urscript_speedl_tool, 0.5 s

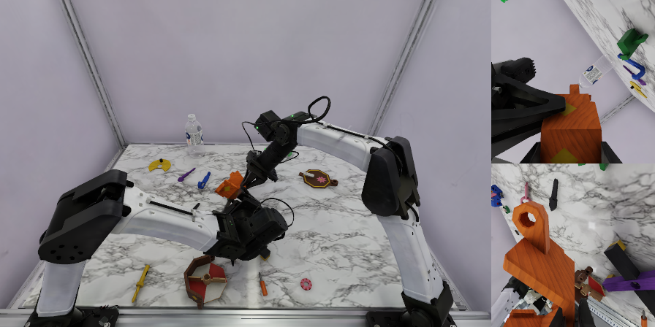R 2 499 499, -64 75 -18, 77 63 -12, 7. L -17 500 456, -14 13 98, -64 75 -19, 48. Camera 659, 1 64 77, 100 -1 0

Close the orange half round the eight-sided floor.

speedl(in_tool([0.001, 0.001, -0.001, 0.00, 0.00, 0.00]), a=5) # right
rq_move(255) # right
speedl(in_tool([0.000, 0.001, 0.001, -0.01, 0.00, -0.02]), a=5) # left
rq_move(68) # left
